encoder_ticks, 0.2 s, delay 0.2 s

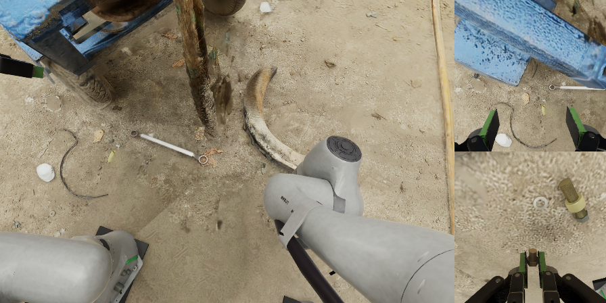R joints 24 -3 0 -157 16 141 34, 299 -139 67, -25 7 -97, -37 -93 3, 17. L joints 12 -50 24 -151 5 128 29, 348 521 391, 48 0 -88, 2 -100 1, 88. Camera 164 -6 838, 31 10 -95, 33 -95 0
2322,2014,2052,266,2227,3647,2435,17,2181,1478,2319,334,2103,3501,2378,88

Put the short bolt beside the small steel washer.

2291,2030,2024,233,2273,3714,2429,0,2181,1478,2319,334,2103,3501,2378,88
